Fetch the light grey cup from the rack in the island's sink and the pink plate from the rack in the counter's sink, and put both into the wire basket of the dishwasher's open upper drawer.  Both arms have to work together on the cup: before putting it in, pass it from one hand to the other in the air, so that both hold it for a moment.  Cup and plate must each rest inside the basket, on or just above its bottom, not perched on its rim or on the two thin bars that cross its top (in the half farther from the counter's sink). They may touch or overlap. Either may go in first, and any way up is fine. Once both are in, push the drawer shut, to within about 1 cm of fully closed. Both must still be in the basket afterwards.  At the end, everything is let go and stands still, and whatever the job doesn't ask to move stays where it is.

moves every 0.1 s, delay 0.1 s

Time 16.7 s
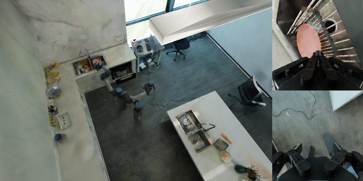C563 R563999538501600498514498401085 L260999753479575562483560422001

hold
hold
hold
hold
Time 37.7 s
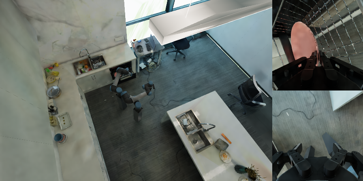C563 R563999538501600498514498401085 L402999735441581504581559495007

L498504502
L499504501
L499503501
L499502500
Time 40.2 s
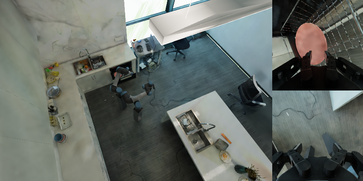C563 R563999538501600498514498401085 L405999733441581503581559495035

L504491501
L503494502
L503495502
L503496502
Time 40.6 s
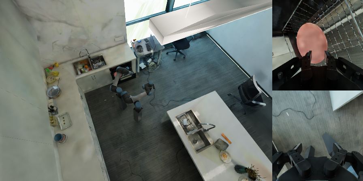C563 R563999538501600498514498401085 L405999733441581504581559495035

L502497501
L501498501
hold
hold
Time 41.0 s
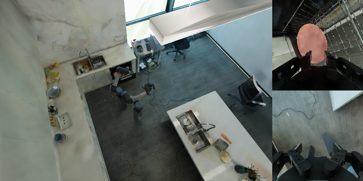C563 R563999538501600498514498401085 L406999734441581504581559495035

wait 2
L503499500500499499500
L514493501502498497500
L531484503506496493500
L553472505510493488500
L576459505514491483500
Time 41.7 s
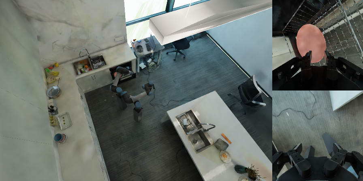C563 R563999538501600498514498401085 L409999734443582504582557497035

L598446503517488478500
L619433498519485473500
L597445497515488478500
L609435490514487474500
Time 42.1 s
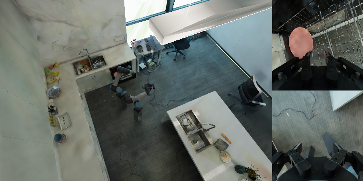C563 R563999538501600498514498401085 L430999735457589511590542512035

L622425481513485470500
L599438482510488475500
L615425472509486470500
L585443477506490478500
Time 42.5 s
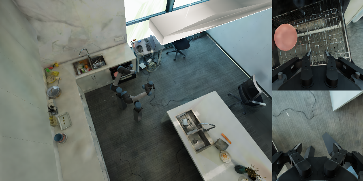C563 R563999538501600498514498401085 L456999732475595518595520526035

L603428464506488472500
L619412450504487467500
L598427456502489472500
L611412440500488467500
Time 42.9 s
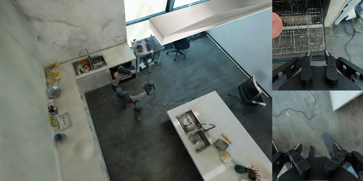C563 R563999538501600498514498401085 L481999725495597522593496536035

L581434453499492476500
L592419437496491471500
L568438450496493478500
L580422432493492473500
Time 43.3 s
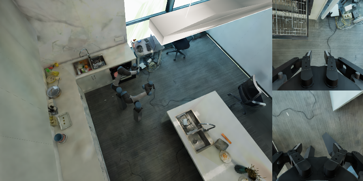C563 R563999538501600498514498401085 L507999711519596522585473544035

L586409415489492469500
L569424428491494475500
L571414413488495473500
L550437435490497480500
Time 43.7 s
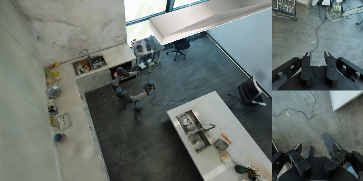C563 R563999538501600498514498401085 L525999694539590517574458552035

L551428422487497478500
L550422412485498477500
L538437428487499482500
L536433422486499482500
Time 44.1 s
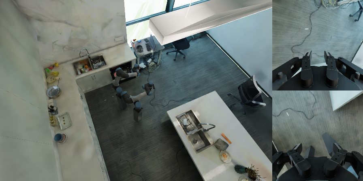C563 R563999538501600498514498401085 L538999675555583509565451558035

L530436422485500483500
L526438423485501484500
L521445430486501486500
L514458446489501490500
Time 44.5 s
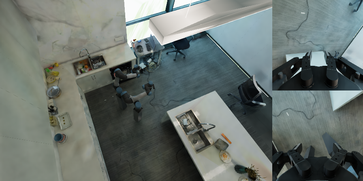C563 R563999538501600498514498401085 L545999657566575500558449564035

L508472464493501493500
L504484479496501496500
L502492489498501498500
L501497495
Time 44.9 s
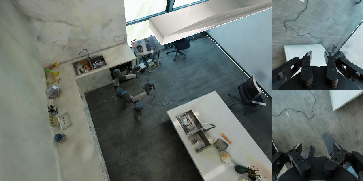C563 R563999538501600498514498401085 L547999649570571495555450567035

L501499498
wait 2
R503500500
R513501501500501498500
R529503501501503496500
R550505500501505493500
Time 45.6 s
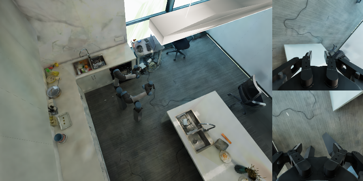C563 R564999538501600498514498401085 L548999648570571495555450566035

R571508498501507491500
R591511494501509488500
R610514488501511486500
R625517479501513483500
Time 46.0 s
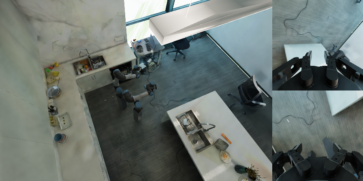C563 R582999538509600499507498400085 L548999648570571495555450566035

R601513481501511486500
R608516472500512485500
R616519461499513484500
R630524447499515481500
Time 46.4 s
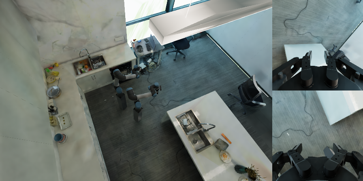C563 R609999533521598498497499400085 L548999648570571495556450566035

R605520454499512485500
R610523441498514483500
R611526428497515482500
R587521440497512486500
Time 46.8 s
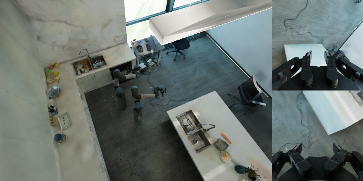C563 R636999521534594494486499401085 L548999648570571495556450566035

R592525426496514484500
R592529414495515483500
R573523428496513486500
R574527415495514485500
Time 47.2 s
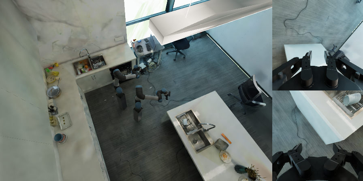C563 R659999504545588487474499403085 L548999648570571495556450566035

R571530405495515484500
R569534393493517483500
R553527413495513486500
R547528409494514487500
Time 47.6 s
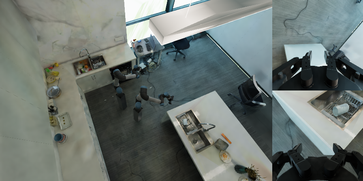C563 R673999485553582479464499407085 L548999648570571495556450566035

R539528409494513487500
R534529407493514487500
R528529409493513488500
R521526417494512489500
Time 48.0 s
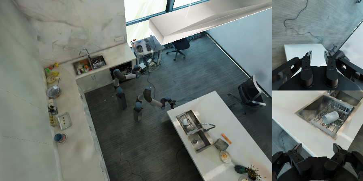C563 R685999461559574467452499412085 L548999648570571495556450566035

R514522431495510491500
R509516449496508493500
R505510466497505496500
R503506480498503498500
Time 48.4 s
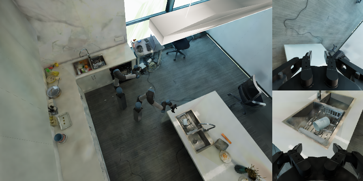C563 R688999446561568460446500416085 L548999648570571495556450566035

R502503489
R502501494
R501500496
R501500497
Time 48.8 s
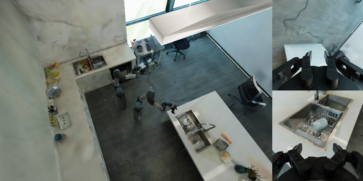C563 R689999444561567459445499417085 L548999648570571495556450566035

R501500497
hold
hold
hold
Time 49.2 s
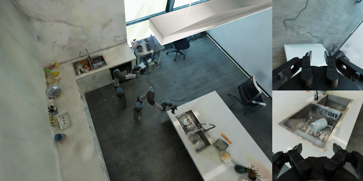C563 R689999443561567458444499417085 L548999648570571495556450566035

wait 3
R502501500501501500500
R509505497502503501500
R520510492505507502500
R533517486508512503500
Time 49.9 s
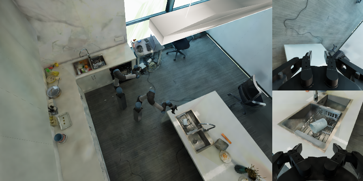C563 R690999443561567458444500417085 L548999648570571495556450566035

R545524481510517504500
R555531477512522505500
R561537474513526506500
R564541473513530507500
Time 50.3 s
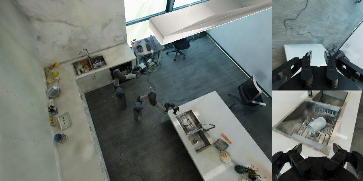C563 R699999438553572456433504426085 L548999648570571495556450566035

R564545473513533507500
R561546475511534508500
R555547477509535507500
R548546480507535507500
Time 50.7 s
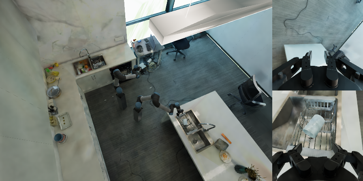C563 R715999431536580452416506446085 L548999648570571495556450566035

R540544483505534506500
R532541486503532506500
R525537490501528505500
R518532493500524505500
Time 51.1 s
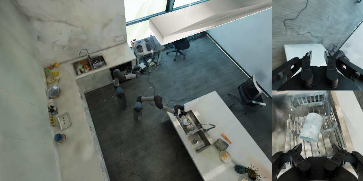C563 R726999425516584448403503476085 L548999648570571495556450566035

R512526496499519504500
R508520498499514503500
R504513500499509502500
R502508502499505501500
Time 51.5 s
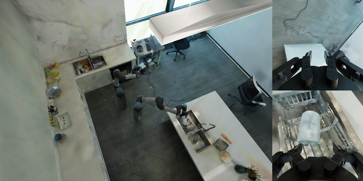C563 R729999423506584446401500490085 L548999648570571495556450566035

R501505503
R501503503
R501502503
R500501503
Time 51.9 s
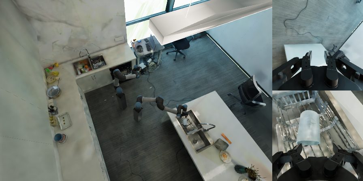C563 R730999423504584446400500493085 L548999648570571495556450566035

R500501503
hold
hold
hold
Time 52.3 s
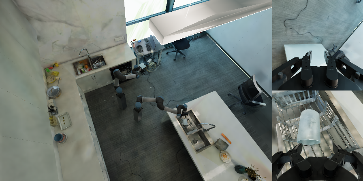C563 R730999424504584445400500493085 L548999648570571495556450566035

hold
hold
hold
hold
hold
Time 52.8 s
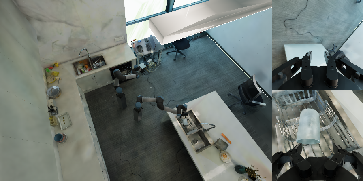C563 R730999424503584446400499493085 L548999648570571495556450566035

R500498499
R500498499
R500503496501500500460
R500508493501500500460
R499512490501500500460
R499515488
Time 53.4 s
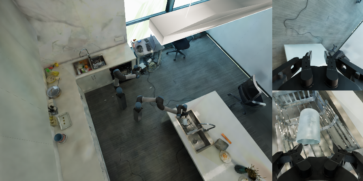C563 R730999424504584446400499493080 L548999648570571495556450566035

R498517488500501500460
R498518488500501500472
R498518489500501500486
R498515491500501501489
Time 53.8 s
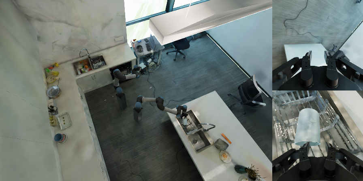C563 R730999421504584446400500493040 L548999648570571495556450566035

R498515492500500501495
R498514492
R499513492
R499513492
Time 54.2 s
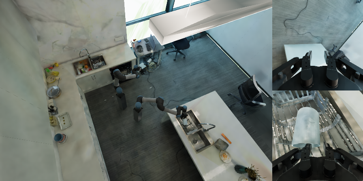C563 R729999420504584446400500493034 L548999648570571495556450566035

R499513493
R499512494
R500511494
R500510494
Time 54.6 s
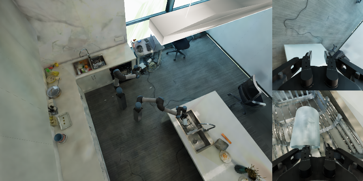C563 R729999419504584446400500493034 L548999648570571495556450566035

R500510494
R500509495
R500508495
R500507495
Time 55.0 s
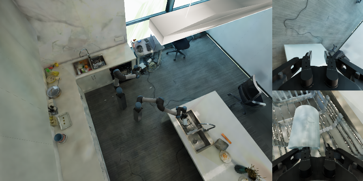C563 R729999418503584446400499493034 L548999648570571495556450566035

R500507496
R500507496
R500507496
R500507496
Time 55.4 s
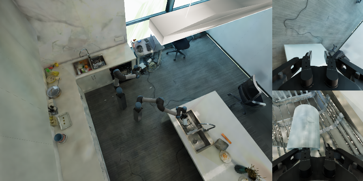C563 R729999417503584446400499493034 L548999648570571495556450566035

R500507495
R500506495
R500506495
R500506496
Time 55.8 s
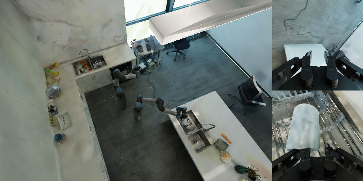C563 R729999416503584446400499493034 L548999648570571495556450566035

R500506496
R500505497500501500466
R500505497500501500466
R500504497500501500466
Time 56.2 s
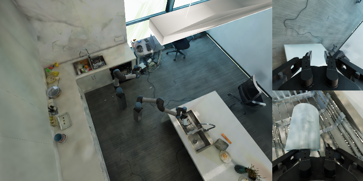C563 R729999416503584446400499493034 L548999648570571495556450566035

R500504497
R500503498500500500475
R499502499500500500484
R499502499500500500484
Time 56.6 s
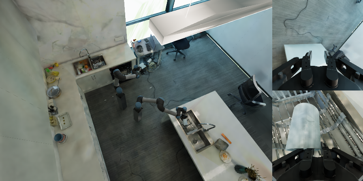C563 R730999416504584446400500493016 L548999648570571495556450566035

R499502499500500501484
R498502499
R498502500
R498503500
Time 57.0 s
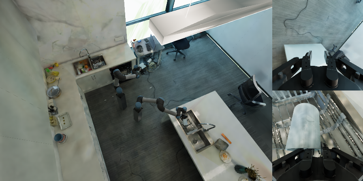C563 R730999416504584446400500493015 L548999648570571495556450566035

R498503500
R498503500
R498503500
R499503500
R499503500
R499503500
R499503500
R499503500
R498497501
R497491501
R496485502
R496480502
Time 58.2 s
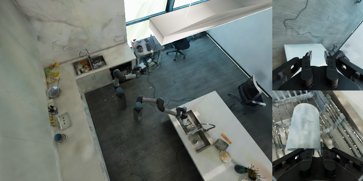C563 R729999416503584446400499493015 L548999648570571495556450566035

R496476503
R496473503500500499487
R497471503500500499488
R497470503500500499489
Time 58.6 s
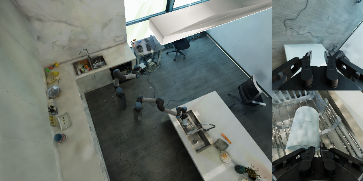C563 R728999416502584446400498493011 L548999648570571495556450566035

R497469503500500499490
R497469504500500499490
R497468504500500499490
R497468504
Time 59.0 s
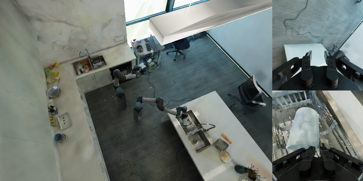C563 R727999416502584446400498493010 L548999648570571495556450566035

R498468504
R498468505
R498469505
R498469505
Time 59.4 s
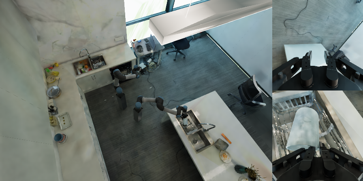C563 R726999417502584446400498493010 L548999648570571495556450566035

R498469505
R497468506
R497468506
R497468506
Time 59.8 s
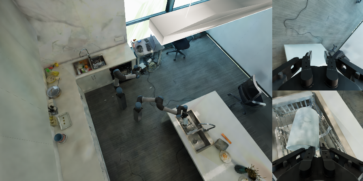C563 R725999417502584446400498493010 L548999648570571495556450566035

R498468506
R498468506
R498468506
R498468506
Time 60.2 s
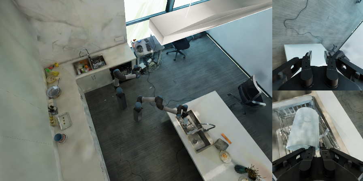C563 R724999417502584446400498493010 L548999648570571495556450566035

R498467506
R498466506
R498466506
R498466506
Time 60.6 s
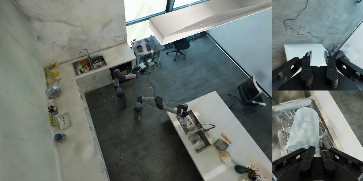C563 R723999418502584446400498493010 L548999648570571495556450566035

R499472506
R500478505
R501483504
R502486504
